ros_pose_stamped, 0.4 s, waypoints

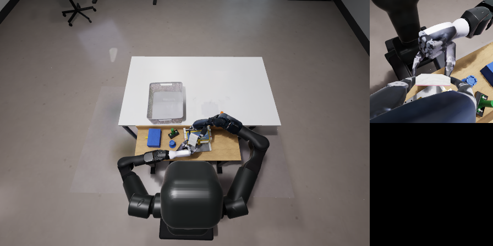R 373 -51 223, -65 31 -69, 47 88 -4, 52, tips -17 86 169, -19 155 180, -22 93 113, -40 97 114, -58 100 109. L 343 -35 155, 88 -48 -3, -48 -88 6, 68, tips -12 95 158, -13 184 161, 3 107 105, 22 112 108, 41 115 108. Camera 80 18 1116, 40 -1 -92, 0 -100 1
right_pose: {position: {x: 0.3735, y: -0.0508, z: 0.2234}, orientation: {x: -0.231, y: -0.890, z: -0.077, w: 0.385}}
right_gripper: {position: 0.0520}
right_thumb: {thumb_x: -0.0173, thumb_y: 0.0863, thumb_z: 0.1689}
right_index: {index_x: -0.0187, index_y: 0.1552, index_z: 0.1799}
right_middle: {middle_x: -0.0219, middle_y: 0.0929, middle_z: 0.1134}
right_ring: {ring_x: -0.0401, ring_y: 0.0970, ring_z: 0.1135}
right_little: {little_x: -0.0580, little_y: 0.0999, little_z: 0.1088}
left_pose: {position: {x: 0.3431, y: -0.0345, z: 0.1547}, orientation: {x: 0.699, y: -0.157, z: 0.671, w: 0.191}}
left_gripper: {position: 0.0681}
left_thumb: {thumb_x: -0.0119, thumb_y: 0.0955, thumb_z: 0.1579}
left_index: {index_x: -0.0127, index_y: 0.1839, index_z: 0.1614}
left_middle: {middle_x: 0.0028, middle_y: 0.1074, middle_z: 0.1053}
left_ring: {ring_x: 0.0224, ring_y: 0.1120, ring_z: 0.1075}
left_little: {little_x: 0.0407, little_y: 0.1147, little_z: 0.1084}

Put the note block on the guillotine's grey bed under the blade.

right_pose: {position: {x: 0.3735, y: -0.0508, z: 0.2234}, orientation: {x: -0.229, y: -0.891, z: -0.074, w: 0.384}}
right_gripper: {position: 0.0064}
right_thumb: {thumb_x: -0.0173, thumb_y: 0.0855, thumb_z: 0.1691}
left_pose: {position: {x: 0.3087, y: -0.0101, z: 0.1552}, orientation: {x: 0.699, y: -0.158, z: 0.671, w: 0.190}}
left_gripper: {position: 0.0740}
left_thumb: {thumb_x: -0.0119, thumb_y: 0.0959, thumb_z: 0.1579}
left_index: {index_x: -0.0126, index_y: 0.1830, index_z: 0.1617}
